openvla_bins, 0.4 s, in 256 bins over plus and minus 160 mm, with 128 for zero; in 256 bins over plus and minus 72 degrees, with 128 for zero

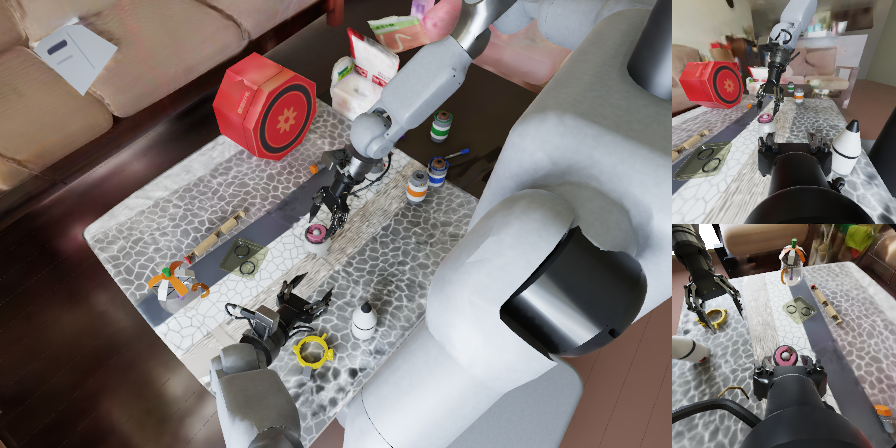R -47 15 1120, -43 72 55, -53 -69 49, 68. L -40 134 1008, 46 -44 77, 87 41 -29, 70. Camera 992, 0 -58 -82

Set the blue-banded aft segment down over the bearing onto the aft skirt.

141 108 115 128 129 129 203 128 128 128 128 128 128 204
